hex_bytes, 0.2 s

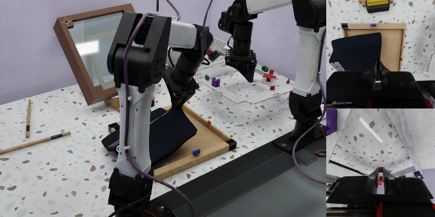R 295 560 1161, -1 100 0, 14 0 99, 14. L 36 534 935, -30 84 46, 84 0 54, 9. Camera 654, 0 51 86, 100 0 0

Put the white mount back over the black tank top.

800800800800800800FFF7CE8348348087F1805FFF
